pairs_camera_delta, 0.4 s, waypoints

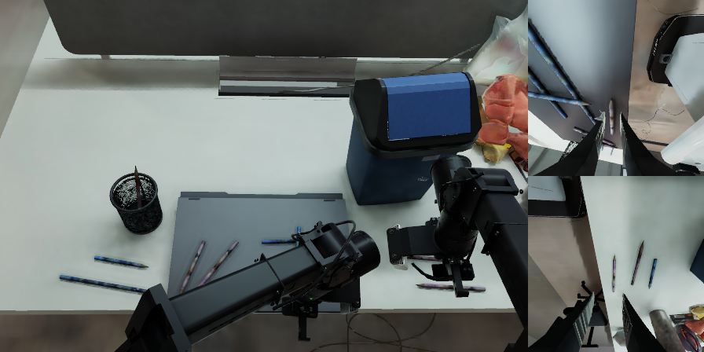R 316 156 806, 14 58 80, 6 -82 57, 38. L 48 215 827, -20 41 89, -5 90 -43, 22. Camera 856, 3 -57 -82

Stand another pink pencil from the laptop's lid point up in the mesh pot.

R: rotation rx=+0.1 ry=+0.0 rz=+0.0 grip=+1 | L: position x=-2 y=+8 z=+21 rotation rx=+0.2 ry=+0.0 rz=-0.3 grip=-1
